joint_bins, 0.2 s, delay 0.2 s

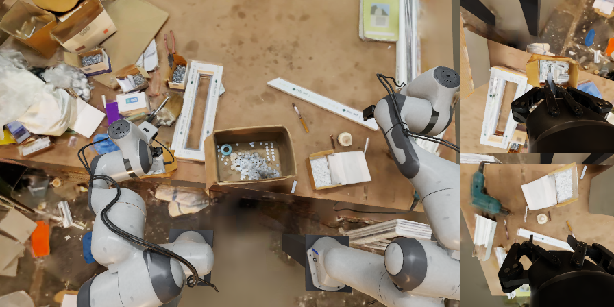R joints -9 -3 -1 -117 -1 115 -6, 529 -404 310, 0 0 -100, 8 100 0, 87. L joints 6 -13 18 -149 6 133 5, 373 476 178, -6 -1 -100, -21 98 1, 11. Camera 174 135 1285, 20 1 -98, 4 -100 0

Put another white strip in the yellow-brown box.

128 128 128 128 128 128 128 255 129 142 133 129 122 141 139 1
